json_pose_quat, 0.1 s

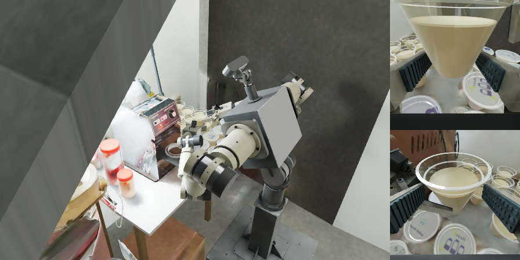R 405 -134 216, 79 44 -44, 48 -87 0, 74. L 427 -118 172, 29 -93 -24, -95 -31 3, 60. Camera -393 1072 1117, 48 -67 -56, -81 -58 0
{"right": {"position": [0.405, -0.134, 0.216], "rotation": [0.132, -0.820, -0.213, -0.514], "gripper": 0.074}, "left": {"position": [0.427, -0.118, 0.172], "rotation": [0.372, 0.643, -0.456, 0.490], "gripper": 0.060}}

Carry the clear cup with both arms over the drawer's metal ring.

{"right": {"position": [0.403, -0.129, 0.216], "rotation": [0.156, -0.781, -0.216, -0.565], "gripper": 0.075}, "left": {"position": [0.425, -0.111, 0.176], "rotation": [0.372, 0.643, -0.456, 0.491], "gripper": 0.050}}
